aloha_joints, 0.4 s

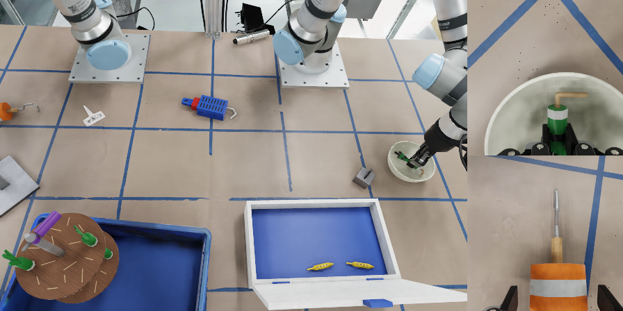R joints 22 -77 119 -107 -85 189, 277 -660 40, -9 41 -91, 98 21 0, 78. L joints -47 -105 -118 -47 89 -4, 454 604 49, 1 0 -100, 72 -69 0, 18. Camera 878 10 813, -50 6 -86, 2 100 6
[-0.824, -1.826, -2.067, -0.822, 1.549, -0.078, 0.20, 0.391, -1.345, 2.070, -1.875, -1.489, 3.291, 0.89]

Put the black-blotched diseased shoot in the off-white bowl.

[-0.826, -1.842, -2.070, -0.810, 1.555, -0.080, 0.34, 0.390, -1.333, 2.085, -1.894, -1.483, 3.297, 0.43]
